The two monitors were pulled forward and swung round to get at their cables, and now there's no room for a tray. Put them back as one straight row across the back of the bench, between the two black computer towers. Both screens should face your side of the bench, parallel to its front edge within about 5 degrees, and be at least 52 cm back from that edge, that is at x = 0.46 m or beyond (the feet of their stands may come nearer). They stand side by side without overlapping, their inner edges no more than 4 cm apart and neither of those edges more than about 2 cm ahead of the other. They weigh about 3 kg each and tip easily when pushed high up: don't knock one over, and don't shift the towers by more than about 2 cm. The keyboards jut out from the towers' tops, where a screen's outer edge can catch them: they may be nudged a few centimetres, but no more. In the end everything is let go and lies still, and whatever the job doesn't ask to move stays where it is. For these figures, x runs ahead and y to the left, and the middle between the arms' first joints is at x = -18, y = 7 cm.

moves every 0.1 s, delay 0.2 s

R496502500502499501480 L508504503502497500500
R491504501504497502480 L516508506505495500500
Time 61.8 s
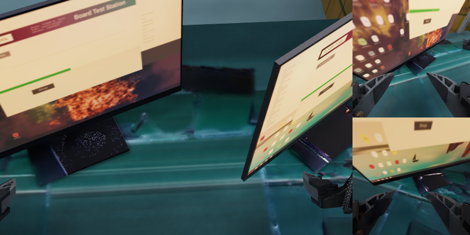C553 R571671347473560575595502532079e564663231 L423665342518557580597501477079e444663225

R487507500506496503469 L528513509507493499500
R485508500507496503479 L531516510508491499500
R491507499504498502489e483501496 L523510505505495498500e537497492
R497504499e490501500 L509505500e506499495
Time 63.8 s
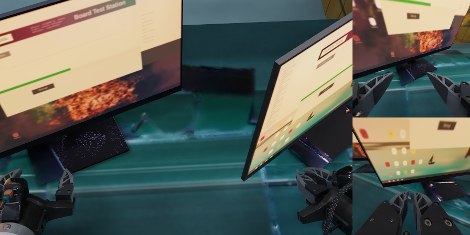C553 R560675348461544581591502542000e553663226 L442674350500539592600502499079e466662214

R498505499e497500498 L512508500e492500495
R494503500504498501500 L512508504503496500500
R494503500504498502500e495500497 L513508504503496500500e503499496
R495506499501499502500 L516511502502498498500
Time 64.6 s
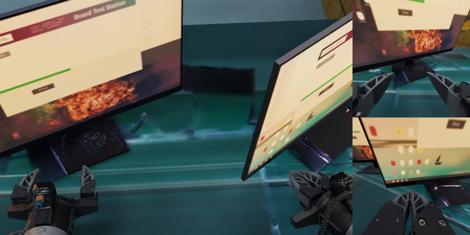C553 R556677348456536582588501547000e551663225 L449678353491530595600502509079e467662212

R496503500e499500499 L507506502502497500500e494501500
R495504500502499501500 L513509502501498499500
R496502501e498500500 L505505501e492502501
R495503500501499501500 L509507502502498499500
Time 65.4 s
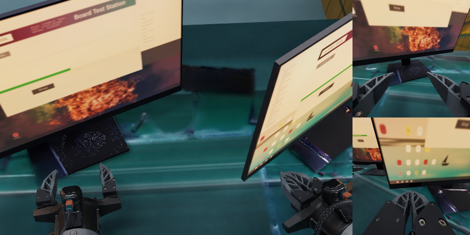C553 R552678348453530583587500549000e549663224 L457682356484524596599501516079e468662213

R496501501502499501500 L505506501501498499500e494502503
R497502500 L504505501e492502503
R497502500501499500500 L506505501501499500500
R497501500502499500500 L504504501
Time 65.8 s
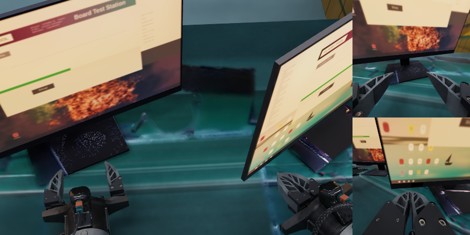C553 R551679348451528583586500551000e549663224 L459684357481522596598501519079e468662215

R497501500 L503505500500498499500
L500503500
L500502499e495501500
L498502499e493501500
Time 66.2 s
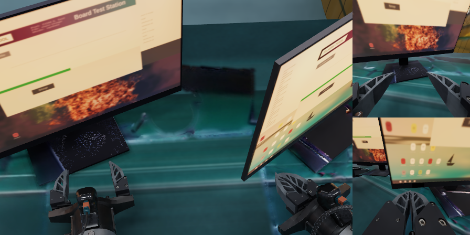C553 R550679349450526583586499552000e548663224 L461684357480520596598500521079e468662216

L499502499
L499502499
L499502499
L499502499
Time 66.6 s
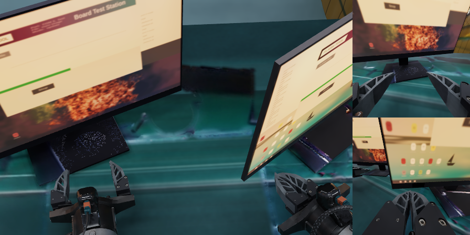C553 R550679349450526583586500552000e548663224 L461684357479520596598500521079e468662216

hold
hold
hold
R498500503500500501504 L493505512
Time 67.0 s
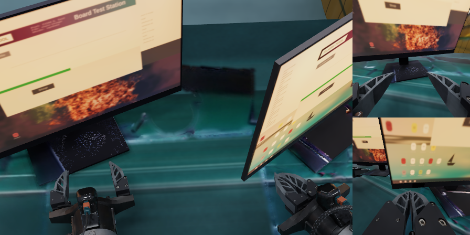C553 R550679349450526583586500552000e548663224 L460685357479521596598500521079e467662217

R495500506 L486509525
R493499508 L482508532
R494499508 L483508533
R495499508 L484509533501499500500
R496499507 L484509532501498500500
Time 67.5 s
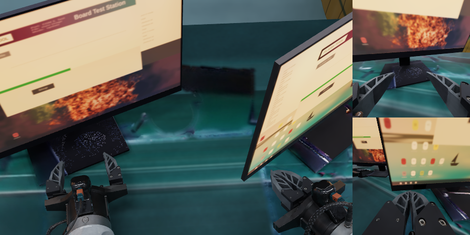C553 R548680350450526583586500552000e548663225 L456688366479521596598500521079e465663225

R496499506 L485507532500495500500
R496500506 L484504534500492500500
R496499505 L487501531500492500500
R495499507 L487500530500491500500
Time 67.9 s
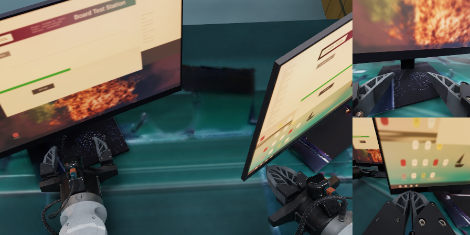C553 R546680353450526583586500552000e547663227 L449692378474521594596500526079e463662239

R494499508 L487499531501489500500
R491499512500501500500 L490495527501491500500
R487499516 L493494521500494500500
R483497520501501500500 L496492512500497500494
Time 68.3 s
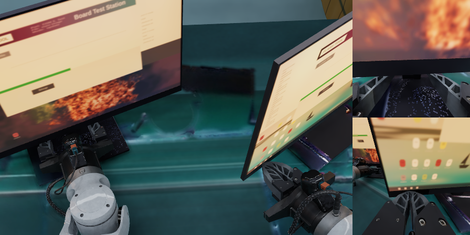C553 R545680356451526583586500550000e546663230 L443693391460521589591500541079e465656255

R482497522 L499490506500500500494
R482496524500501501500e501499515 L500492502500500500488
R484497525e502499516 L500491501501500500488
R484497525501501500500 L500490503502500500488
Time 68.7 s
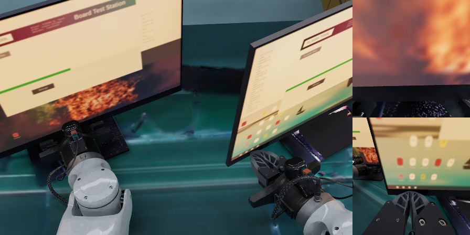C553 R540680363453526584587500548000e544663234 L442691393458522588590501543072e465654260

R486497526 L501489505502500500489
R486496526501501500500 L501489505502500500488
R488496525 L501488506502501500489e494500503
R492496516 L500488505503500500493e493500502
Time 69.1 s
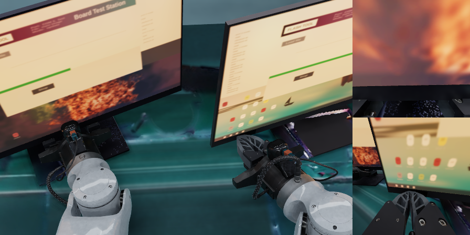C553 R534681372455526585589500547000e544662241 L441691393458523588590501543056e465654259

R494496515500501500500 L498487505503500501490
R495497515e505498511 L498487505503500501494
R495496514e506499509 L498486505502500501494
R497497511 L498486505502500501494
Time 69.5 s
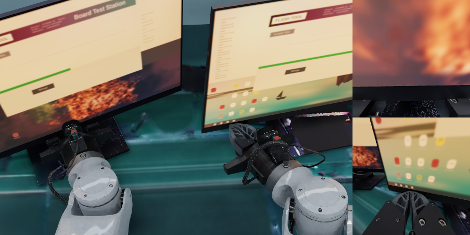C553 R531680380457526586589501545000e543661247 L442691393459523588590500543050e464654260

R498497510501501500500 L498486506503500501504
R498497509 L498485506503500501500
R499497508 L498485506503500501500
R499497507 L498485506503500501500
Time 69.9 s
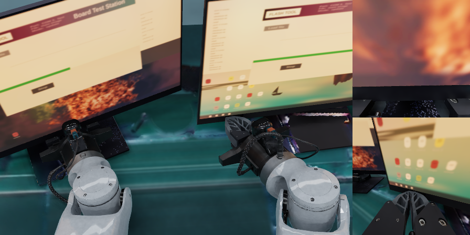C553 R530680383457526586589500545000e544660249 L442691393459524588591500543050e464654260

R499497507 L498485506503500501500
R499498507 L498484506503500501500
R500498506 L498484506503500501500
R501497505 L499484506503500501500
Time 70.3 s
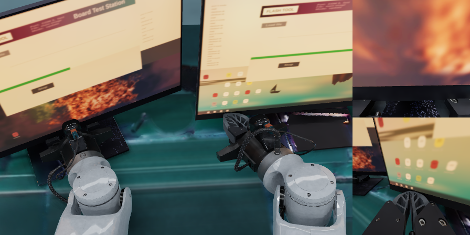C553 R529680385457526586590501545000e544659251 L442691393459524588591500542050e464654260

R501497504 L499485505503500501500
R501497503 L499486505503500501500
R502498502 L499486505503500501500
R502498502 L499486505504500501500
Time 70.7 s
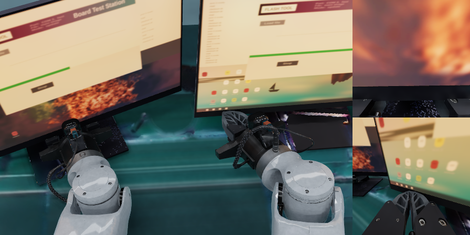C553 R529680386457526586589501545000e544659252 L442691394459525588591501542050e463654260

R502498502 L499486505504500501500
R502497501 L499486505503500501500
R501498501 L500486505503500500500
R501498501 L500486505503500500500
R501498501 L500486505503500500500
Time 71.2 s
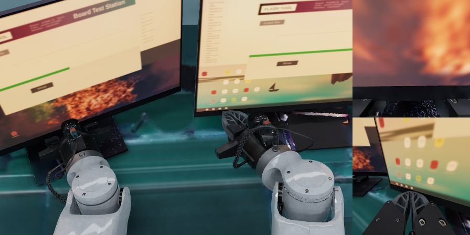C553 R529680386457526586589500545000e544659253 L441691394459524588591501542050e463654260

R501498501 L500487504503500500500
L500487504503500500500
L500487504503500500500
L501488504503500500500
L501489504
L501489504
L501489504
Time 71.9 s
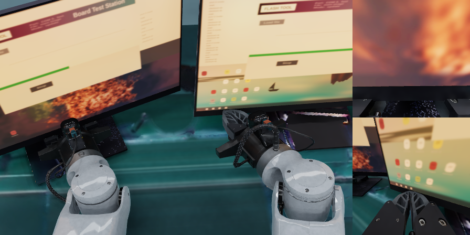C553 R529680386457526587590500544000e544659252 L441691394459524588591501542050e463654260

L501489504
L501489504
L501489504
L501489504
L501489504
L501489504
R501501494500502500490 L501484504503500500490
R503501489 L501479504
R510506479500504500500 L500476507503502500490
R519508472500506501500 L501476509503504500490
R513508479499504501500 L501482507503503500490
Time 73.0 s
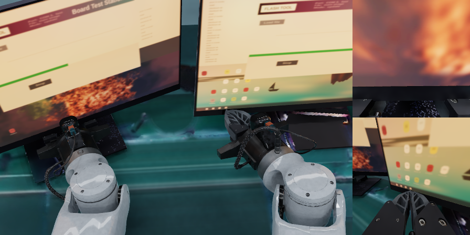C553 R531678383460524588591499541000e543660249 L441688394459524588591501542050e463654259

R517508483499504500520 L501487510503506500490
R525507483500505500520e508504481 L502490515503511500490
R524509485499505501514e509504483 L499489513503509500490
R525510488499505500521 L498488514503509500490
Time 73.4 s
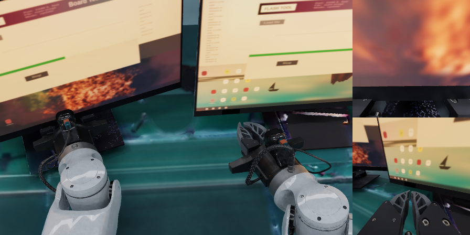C553 R538679377465523591593499536012e542661242 L441686397466524591594501534050e460655259

R530508489500506500520 L501487518503512500490
R527508490500505500511 L500487515503509500490
R527508492500505500521 L500486515503508499490
R531507493500506501520 L503487517503511499490
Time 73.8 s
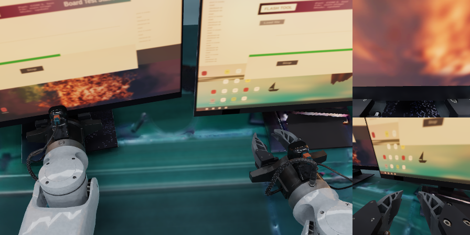C553 R549681373473523593596499528039e545662237 L441687401480524595598501520050e454654261

R528507494499505500511 L502486515503508500490
R528507496499505500521 L500486512504505499490
R529507497500505501521 L502486510504504498490
R527507497500505501512 L501488509503503499490
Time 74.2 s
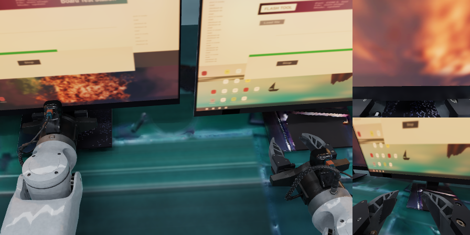C553 R561682371479522595598499521063e547663236 L441688405492525597600501508050e450652264

R522506498500504500500 L500489507504501499490
R519504499500503500500 L501488506504500499490
R517504499 L501489505504500499490
R513503499499502500500 L501489506503500499490
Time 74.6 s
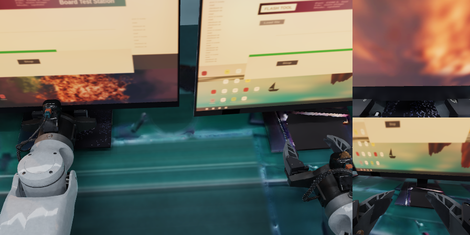C553 R571683371485521597599500515079e549663236 L441689406495525597600501505050e449651266

R509504499499502500500 L501488506504500498490
R507504499 L501487506504500498490
R504504499 L501486505504500499490
R504503499500501501500 L501487505503500499490
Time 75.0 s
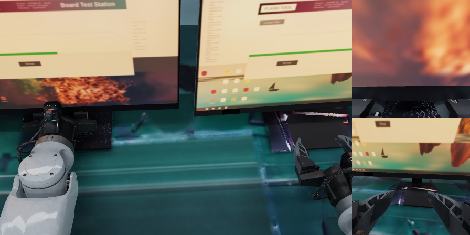C553 R576683371488521597599499512079e550663237 L442690406495525597600501505050e449650266

R504503500 L501488505504500499490
R505504500 L501489506504500498490
R505504499500501500500 L501490506503500498490
R504504499 L501488506503500498490
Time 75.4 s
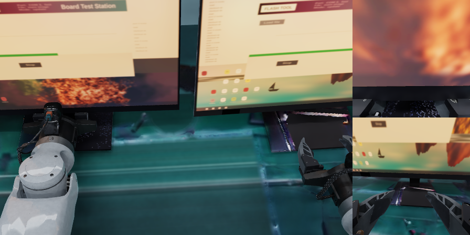C553 R578683372489520597599500511079e551663238 L442691406495524597600502504050e448650267

R502504499 L501488505503500499490
R500504499 L501488504503499499490
R500503499 L501488504503499499490
R500504499 L501488505503500499490
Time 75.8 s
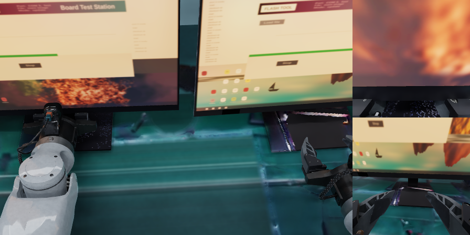C553 R579683372490520597599499510079e551663238 L441691406495525597600501504050e448650267

R500504499 L501488504503500498490
R499502499 L501488504503500498490
L501488504503500499490
L501488504503500499490
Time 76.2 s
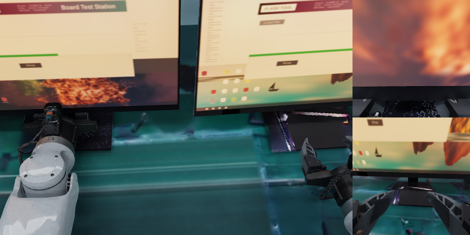C553 R579684372490520597599500510079e552663238 L442691406495525597600501505050e449650267

L501488504503500499490
L501488504503500498490
L501488504503500498490
L501488504503500499490
L500488504503499499490
L500488504503499499490
R500506514 L501491503503500498504
R501511528500501500500 L501494502503500498500
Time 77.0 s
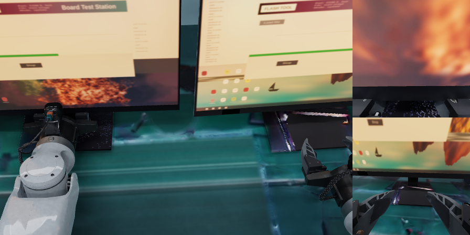C553 R579684371490520597599500510079e552663239 L442691406495525597600501505050e449650267

R501508527 L501494502503500499500
R500507528500501500500 L500497501503500499507
R501511532 L500499501
R500508527500501500500 L501500501
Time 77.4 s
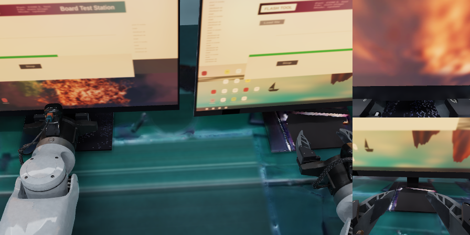C553 R579688380491521597600500509079e553662246 L442691406495523597600501504050e449650267

R500504528 L501503500501499499514
R500503533500502499500 L501505499
R500500534 L500508498499500499496
R498498533 L498508498499500499504
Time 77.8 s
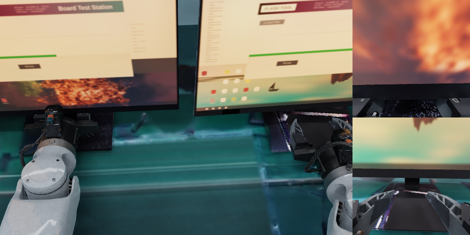C553 R579692391492521597600500508079e556658256 L442691407496520598600501504058e449649268

R500498534 L499507498499500498507
R500495529 L500508496498499498522
R501492523 L499508495498499499516
R501491513500500500494 L499509487499499499509
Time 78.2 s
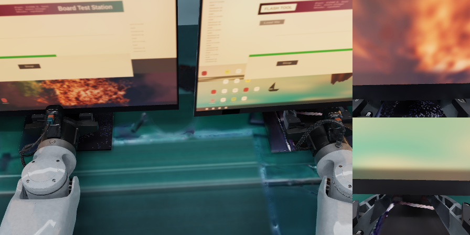C553 R577692404493521597600500507079e558652269 L442691407496520598600501504066e449649268

R501490507501500500494 L498510480
R501492503501500500488 L499511469
R501494502500500500488 L499514460497499499500
R502493502501501500491 L500517462496500499500
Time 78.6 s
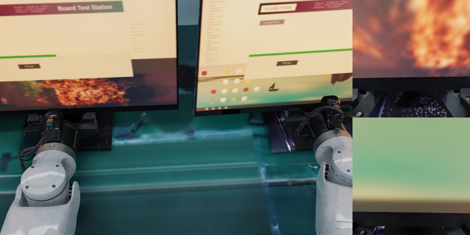C553 R577690408493521597600500507072e560648274 L442689403496518598600501504078e449653263

R502492502502501499490 L500518461495500498500
R502491503502501499492 L500515458496499498500
R502491504501500500495 L500515457496499498500
R500491504501500500491 L499512463495500499500
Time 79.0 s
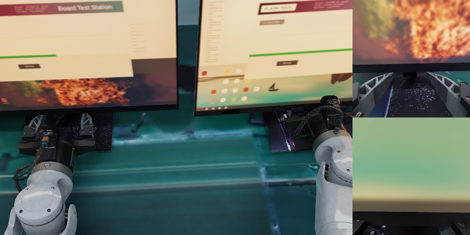C553 R577690408493522597600500507057e560649274 L443686391496517598600501504078e448659249

R500490505502500500494 L498508470495500499500
R499489505502500500494 L499507476496499498500e505504477
R498489505 L499510480496499498500e507503481
R498489505 L500514484495500498500
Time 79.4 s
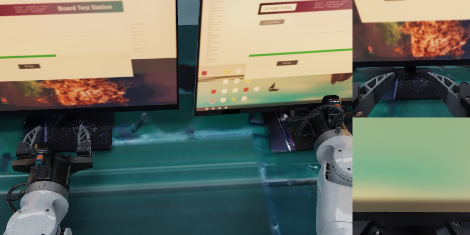C553 R578690408494523597600500506051e560649274 L443683380496517598600502504078e448663237

R498488505503499500494 L499515487495500498500
R498488506503499500504 L500514488496500499500
R498488506 L500514489496500499500
R498488506 L500515489495500499500
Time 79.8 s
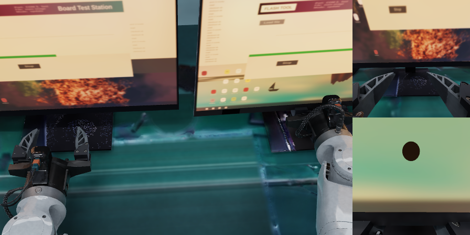C553 R578690408494523597600500506050e560648274 L443680377496517598600501504078e450663233

R498487505 L500515490495499498500
R498487505 L499517491495499498500
R498486506 L500519492495500498500
R499485506 L499520493495500499500
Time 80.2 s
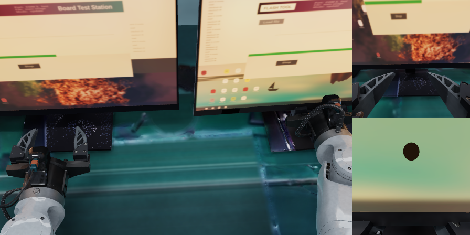C553 R578690408494523597600501506050e560648274 L444678375495517598600501505078e450663231

R499485506 L499521493495500499500
R499484506 L500521493496500498500
R499483506 L500520494496500498500
R499483506503500499500 L500514496497500499500
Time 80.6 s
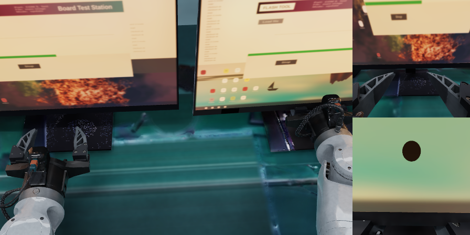C553 R578690408494524597600501506050e560648274 L443678375495517598600501504078e450663231

R499483506503500499500 L500508497
R499483506504500500500 L500505498
R500483506504499500500 L500503499
R500483506504499500500
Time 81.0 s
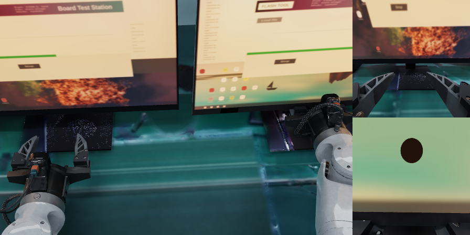C553 R578690408494525597600500506050e559649274 L443682373496520598600500504078e450664230

R501484506503500499500
R502484506503500499500
R503485506503500499500
R503485505504501500500
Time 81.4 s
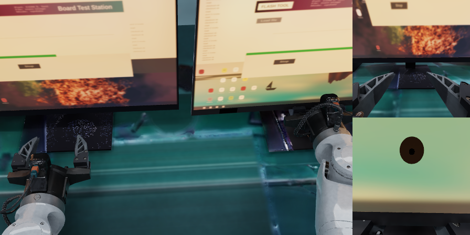C553 R577690408493524597600501507050e559649274 L443682373496520598600500504078e450664230

R503485505504501500500
R504485505503501499500
R505486505503500499500
R505486505503500499500
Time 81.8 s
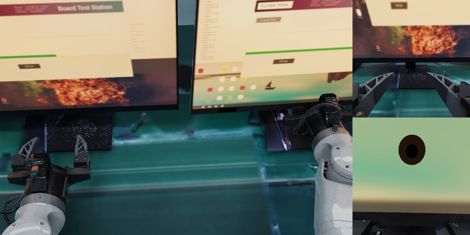C553 R576690408493524597600501507050e559649274 L443682373496520598600500504078e450664230

R505486505503501499500
R505485505503501499500
R505485505503501499500
R505486505503501499500
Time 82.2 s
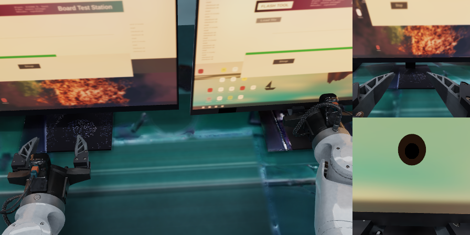C553 R576690408493524597600501508050e559649274 L443682373496520598600500504078e450664230

R505486505503501499500
R505482505503501499490
R505478505503501499490
R505475507504501499490
R506472509505501499490
R506474513505501499490
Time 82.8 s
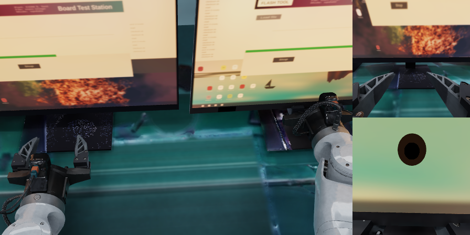C553 R576689408493525596600501507050e559649273 L443682373496520598600500504078e450664230

R506475516505501499490
R507477518504502498490
R509479517504502498490
R508480515505502499490
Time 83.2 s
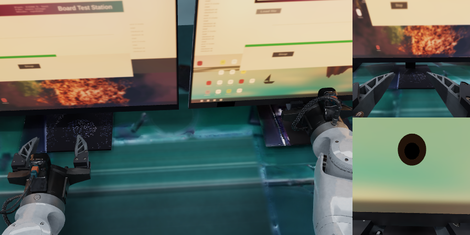C553 R576688411493526596600502507050e559647276 L443682373496520598600500504078e450664230

R508481513505502499490
R508484510504501499490
R508485509504501498490
R508485508505501498490
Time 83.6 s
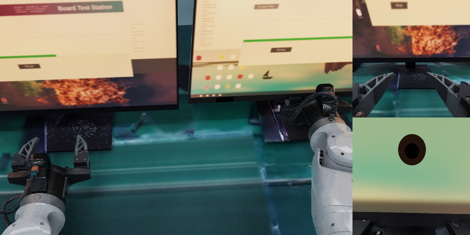C553 R575689413494525597600502506050e560644279 L443682373496520598600500504078e450664230

R507483508505501499490
R507485507504501499490
R507487507504502499490
R508489506503502499490
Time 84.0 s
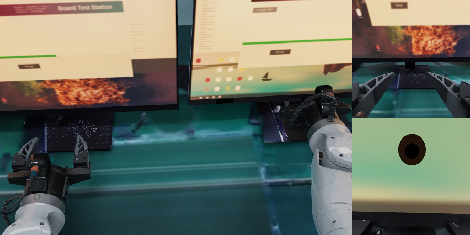C553 R576690413494525597600501506050e561643280 L443682373496520598600500504078e450664230

R507488505503501499490
R507488505
R507488505
R507488504
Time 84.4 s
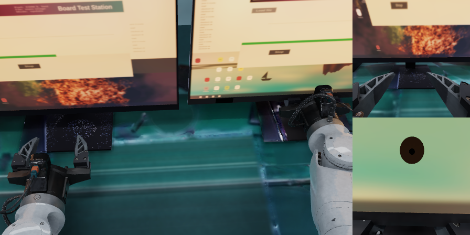C553 R576690414494524597600501506050e561642281 L443682373496520598600500504078e450664230

R507488504
R507488504
R507488504
R507488504
R507488504
R507488504
R507488504
R507488504
R507488504
R506492503
R505495502
R505498501502501499507
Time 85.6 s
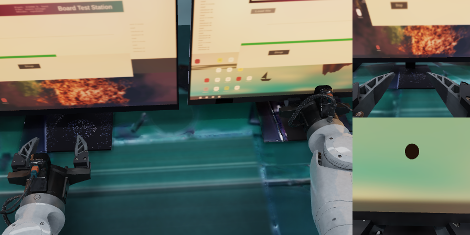C553 R576690414494523597600501506050e561642281 L443682373496520598600500504078e450664230

R505502499
R505505499501501500514
R505509498
R504510497498501500517
